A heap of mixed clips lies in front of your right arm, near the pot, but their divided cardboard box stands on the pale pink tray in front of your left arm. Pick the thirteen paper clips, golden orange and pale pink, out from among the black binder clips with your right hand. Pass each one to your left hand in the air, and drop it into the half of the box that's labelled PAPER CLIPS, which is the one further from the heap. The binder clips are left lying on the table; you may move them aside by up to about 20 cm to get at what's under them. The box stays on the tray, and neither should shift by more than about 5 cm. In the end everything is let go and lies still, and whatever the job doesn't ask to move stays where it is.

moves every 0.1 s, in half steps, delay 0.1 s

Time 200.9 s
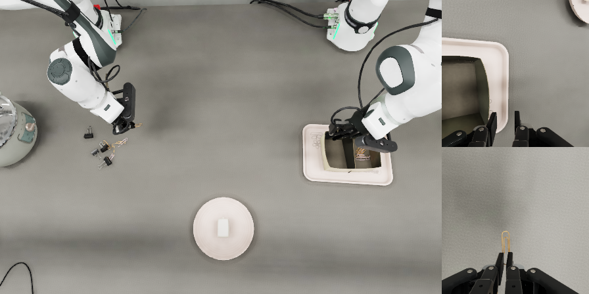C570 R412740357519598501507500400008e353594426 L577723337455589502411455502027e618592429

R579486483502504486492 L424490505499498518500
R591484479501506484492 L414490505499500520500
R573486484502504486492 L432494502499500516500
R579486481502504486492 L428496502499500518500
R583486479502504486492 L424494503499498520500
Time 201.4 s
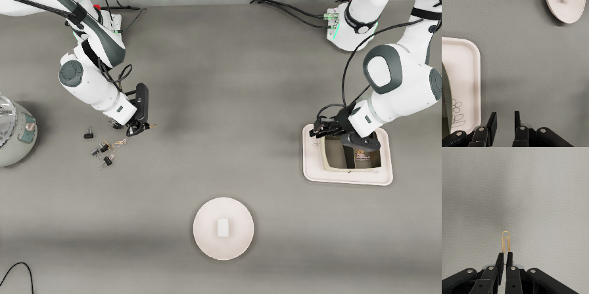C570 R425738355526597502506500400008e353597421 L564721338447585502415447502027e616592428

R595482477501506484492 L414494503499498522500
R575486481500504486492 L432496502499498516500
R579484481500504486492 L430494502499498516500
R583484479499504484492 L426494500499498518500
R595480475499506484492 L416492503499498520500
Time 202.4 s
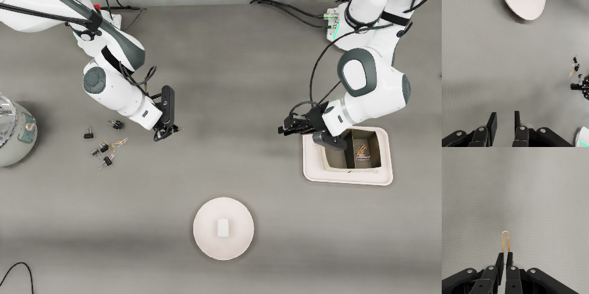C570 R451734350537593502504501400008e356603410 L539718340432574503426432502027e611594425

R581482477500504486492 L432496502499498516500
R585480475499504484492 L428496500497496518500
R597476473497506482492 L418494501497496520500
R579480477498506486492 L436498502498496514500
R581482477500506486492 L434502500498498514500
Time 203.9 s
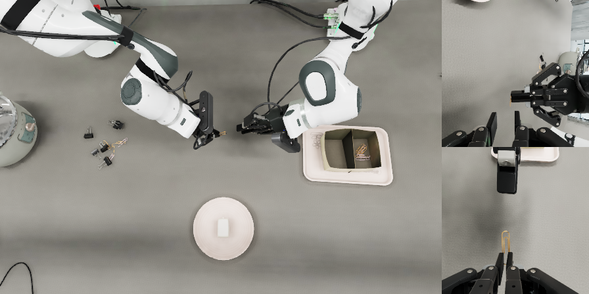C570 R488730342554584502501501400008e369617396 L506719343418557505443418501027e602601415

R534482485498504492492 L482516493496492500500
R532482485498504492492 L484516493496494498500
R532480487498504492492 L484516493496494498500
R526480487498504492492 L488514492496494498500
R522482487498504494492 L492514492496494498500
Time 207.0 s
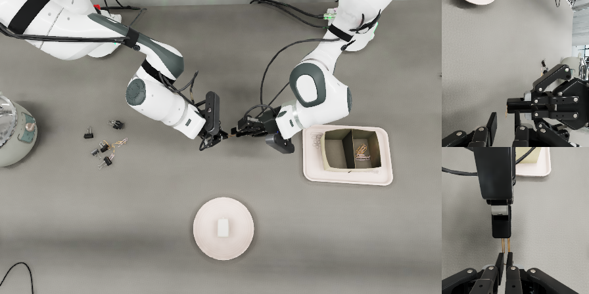C570 R495727340558581499498500400008e371619395 L502722342418558500442418501027e600603413

R498502504
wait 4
L492504500
L484510501
L478512501
L474516501
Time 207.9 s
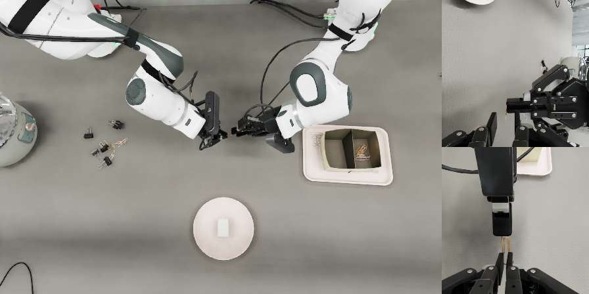C570 R494728340558582499498500400008e371619395 L502722342418557500443418501027e600603413

L474518499
L476520497
L480522495500500500474
L482522493500500500474
L482522491500500500475
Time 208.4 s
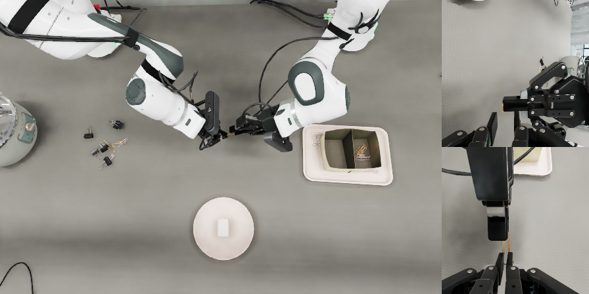C570 R494728340558582499499500400008e371619395 L500722343418557501443418501026e600603413

L482520491500502500490
L480514493
L480514491
R504500500 L482512493
R508498502 L486510492
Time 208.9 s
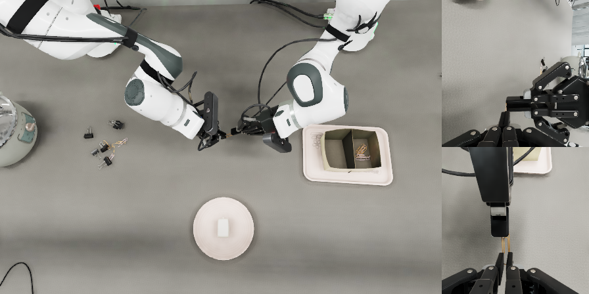C570 R493728340557582499498500400008e371619395 L500723343418557501443418501001e599604412

R514496504 L490508494
R516494505 L494506496
R520492507 L496504498
R520490507500498498515
R520490507500498498515
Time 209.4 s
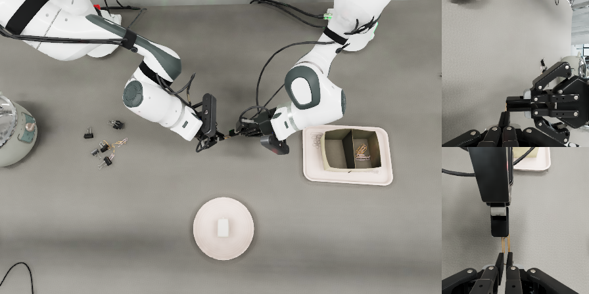C570 R492729339557582499498500400008e370619395 L498724342418557501443418501001e598605411

R516494507500498498515 L506496500
R504502504500500500506 L516490499
R476512495500518504500 L542490499500498494499
R458516493502534506500 L562488494500498490499
R440520496502548510500 L582488493500498486499
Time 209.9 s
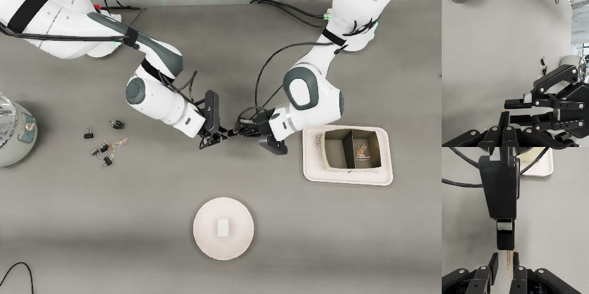C570 R494727341558581499497501400023e372618396 L497725342418557502443418502001e598606411

R426522498503556516500 L598488495501498484499
R418516501501560518500 L606484500501496482499
R416508497501562518500 L606480510503498482499
R416500495501562516500 L605478519503498482499
R418500495500560514500 L605476521505498484499
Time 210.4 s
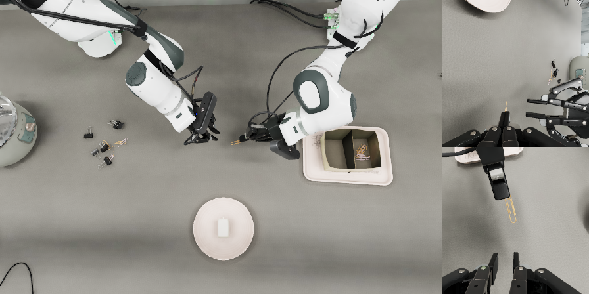C570 R486732342550585484466502406023e380610406 L508727338422562501438422504001e600605411

R420502495502560512500 L605476523505496484499
R422504495502560510500 L605478523505496484499
R424508497504560508500 L605478525505496484499
R424508499504560508500 L603478525505498484499
R426510500506560508500 L603478525505498484499
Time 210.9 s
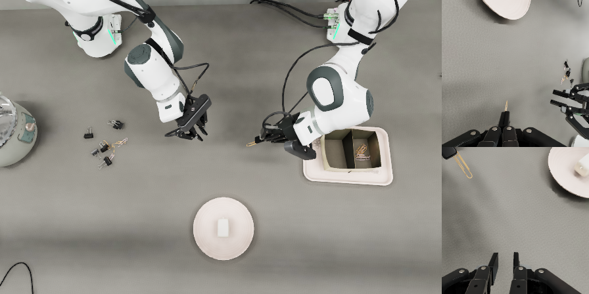C570 R474733342535589471435501424023e391603421 L521727337427569501431427504001e603602414

R426512500506558508500 L601476525505498484499
R426512502508558508500 L601476527505496484499
R424514503510558506500 L601476527505496484499
R424512501510558506500 L601476529506496486499
R424512501510558506500 L601476529506496486499
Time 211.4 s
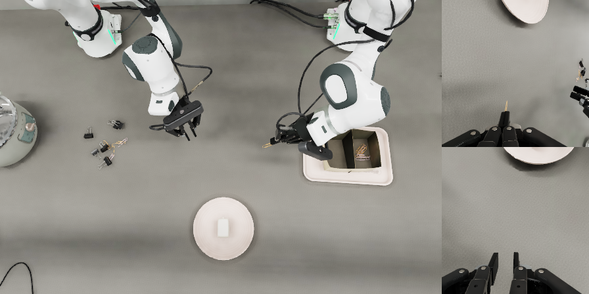C570 R465734343522591465414501448023e398601431 L532728335433574500426433505001e606599416

R424512499510558506500 L599476529506496486499
R426512498510558506500 L599476531506496486499
R426514498508558506500 L597476531506496486499
R426514496508558506500 L597476531506496486499
R428514494508558504500 L597476531508496486499
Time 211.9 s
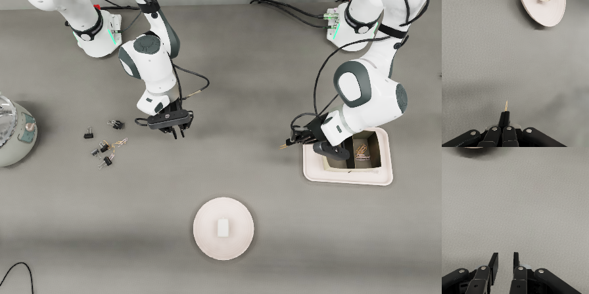C570 R454736344508594468402502481023e401600438 L545728334439580500421440505001e609597419

R428516492508556504500 L595476531508496486499
R428516488506556504500 L595476531506496486499
R426516488506558504500 L595478533506496486499
R428516486506558504500 L595478533506496486499
R428516486506558504500 L595476535506494486499
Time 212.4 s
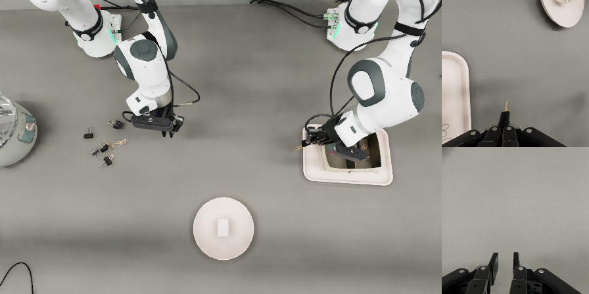C570 R443738347497597476402502520023e401600440 L559728333447585500415447506001e612596421

R428516486504558504500 L593476533506494486499
R427516484504558504500 L593476535506494486499
R427516484504558504500 L591476535506494486499
R427516484504558502500 L591476535506494488499
R427514484504558502500 L591476535506494488499
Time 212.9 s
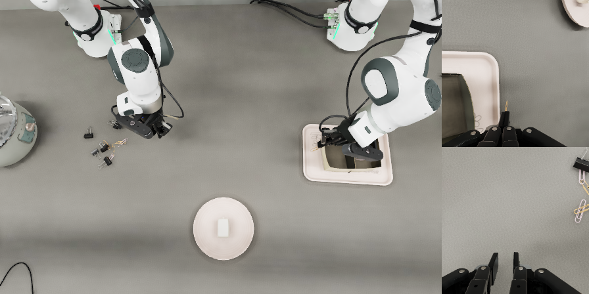C570 R433740348492599485415501552023e401600439 L572729332455589500411455506001e615595422

R425514482504558502500 L591478535506494488499
R421514483504558502500 L591478535506494486499
R419514483502558500500 L589478537506494486499
R419514483502558500500 L587476537506494486499
R419514485502560500500 L585476537506494488499
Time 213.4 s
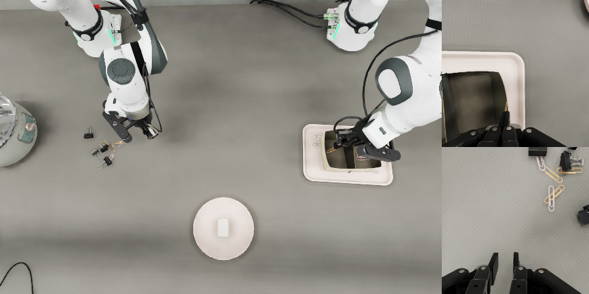C570 R425742349492599492435500576023e401600438 L584729331461592500408461506001e617594423

R419514485502560500500 L587476537504494488499
R421514485502560498500 L587478537504494488499
R420514487502558498500 L587478537504494486499
R420516487502558498500 L585478537504494486499
R422516489502556498500 L579478537504492488499
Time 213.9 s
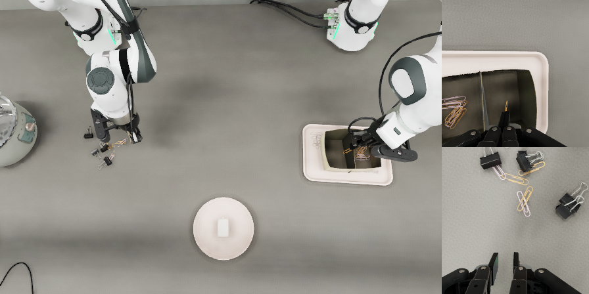C570 R414745349496600499469500595023e399600435 L598729330469595500405470507001e619594423

R430516488500550500500 L571478538504492490499
R436514488500542500500 L563478538504492490499
R450510488498530502500 L547478538504492492499
R453510486498526504500 L541476539504492494499
R457510485496524504500 L537476539504494494499
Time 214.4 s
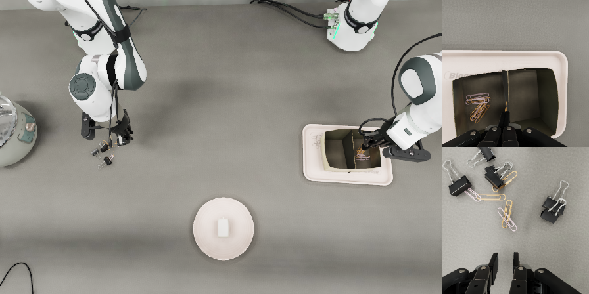C570 R407747350500600502492498600023e397600433 L606730329475597500403475507001e620593424

R457510485496524504500 L539476539504494494499
R455512483496522504500 L541476539504492496499
R453512484496522504500 L541476537504492496499
R453512482496522504500 L541476537504492496499
R457512481496518506500 L535476537504494496499
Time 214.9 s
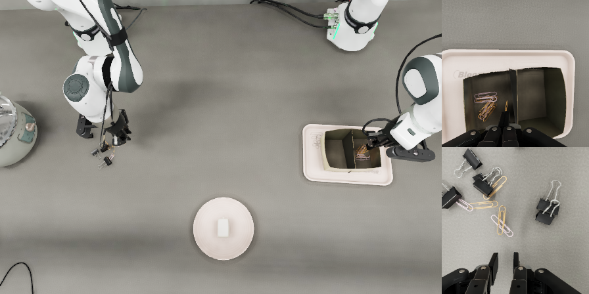C570 R404748351503600502504497600023e397600432 L610730329477597500403477507001e621593424

R463510481496514506500 L529476537502494496499
R469510483494510508500 L523476537502494498499
R473508483494508508500 L519476537502492498499
R473508483496506508500 L519476537502492498499
R473508483496506508500 L519476537504492498499
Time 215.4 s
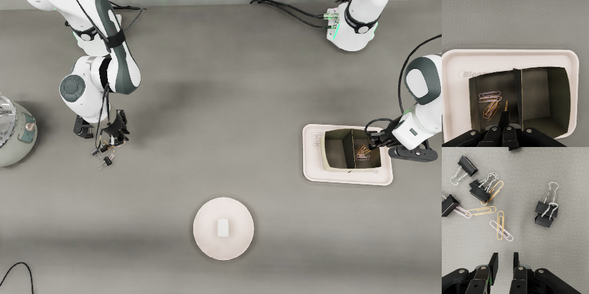C570 R402749350503600502509498600023e397600432 L612730329478598500403478507001e621593424

R473506485496504506500 L517476533502494500499
R480506487498502506500 L511476526
R488502492 L505480516
R496500494 L500486506
R500496494 L496494498
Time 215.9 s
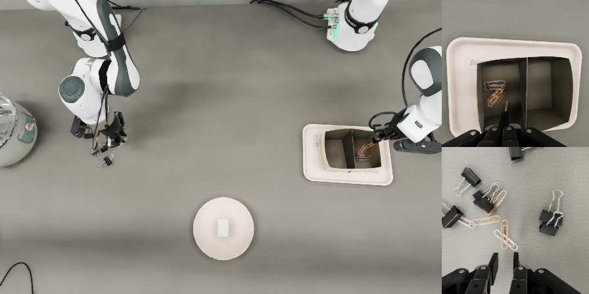C570 R399750349501600501512499599023e398601431 L615727334479598501402479503001e623591429

R502496494 L498502494
R502496496 L498506492
L498506492
L498506492
L498506494
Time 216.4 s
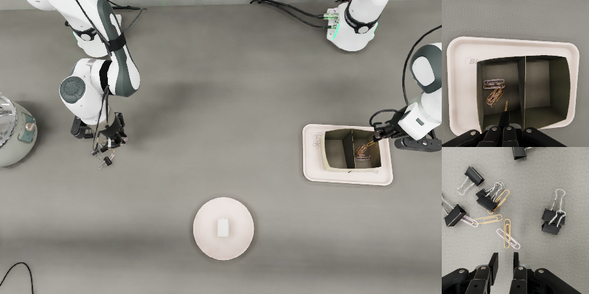C570 R399750348500600500511500599023e398601431 L615726335478598500402478503001e623591430

L498506492
L498506492
L498506492
L498506492
L498506492
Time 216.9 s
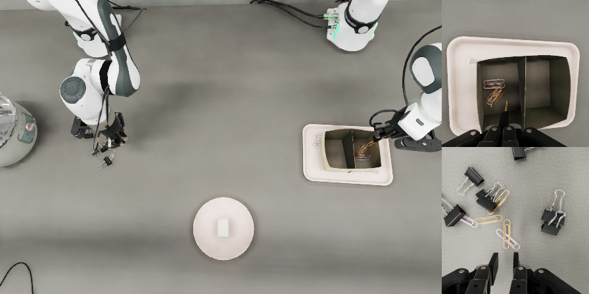C570 R399750348500600500511500599023e398601431 L615726335479598500402479503001e623591430

L498504494
L498502496
hold
hold
hold
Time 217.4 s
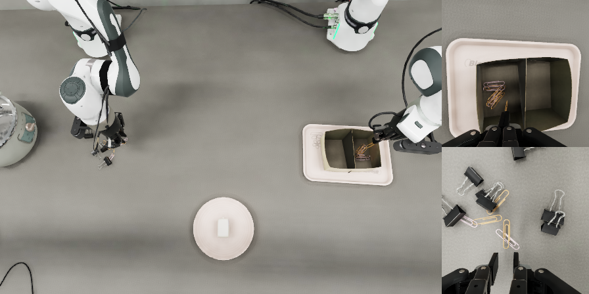C570 R399750348500600501511499599023e398601431 L614727334479598501402479504001e623591428

hold
R488516500 L500516504
R476532501 L500534504
R476540501 L500552506
R486540500 L500564504
R498536496 L498566502
R508528494494498496500 L498560502
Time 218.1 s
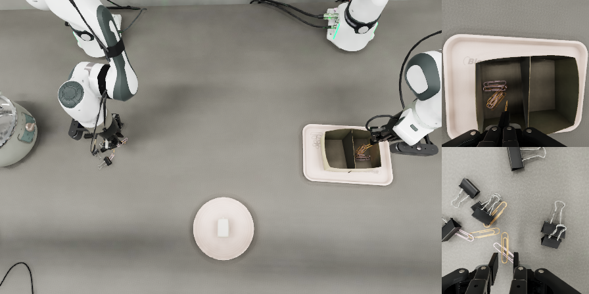C570 R395754349498600503512498599023e398603428 L614733334480598502402480503001e622593425

R512522494494498496500 L500544502
R512518494494498496500 L500534502
R510516494496498494500 L502526500
R508514494496498494500 L502522500494500502499
R508512494496498494500 L502518500494500502499
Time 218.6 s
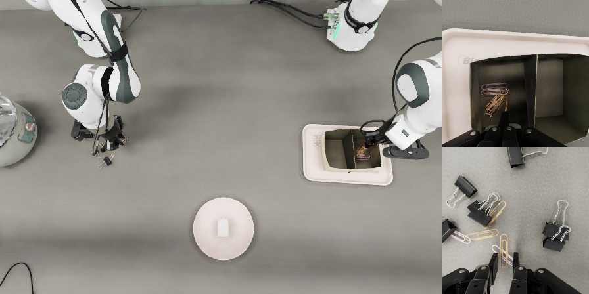C570 R395756349498600502512498599023e400604427 L614740335480598503402480503001e620595419

R508512494496498494500 L502520502
R508512496496498494500 L502520502494500502499
R508512496496498496500 L504520502
R508512496494498496500 L504518502
R510514496494498496500 L504516502
